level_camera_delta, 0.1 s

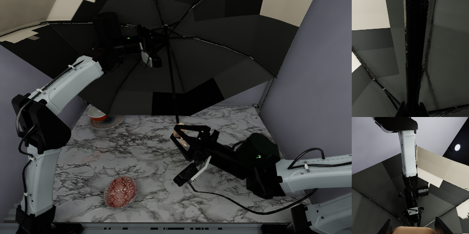R 10 309 303, -89 -30 34, 20 -94 -29, 48. L -31 173 624, 95 -9 29, -3 93 37, 17. Camera 668, 1 64 77, 100 -2 0

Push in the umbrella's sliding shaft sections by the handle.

R523445554498512505456 L535504450493517502483
